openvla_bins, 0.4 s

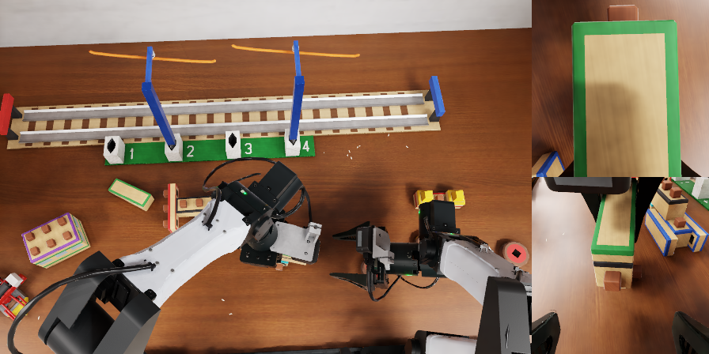R 136 148 826, -93 3 37, 12 -92 38, 70. L 16 137 844, 25 41 88, -20 91 -36, 31. Camera 899, 0 -37 -93

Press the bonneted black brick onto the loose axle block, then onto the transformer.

128 128 128 128 128 128 193 127 132 132 124 126 130 0
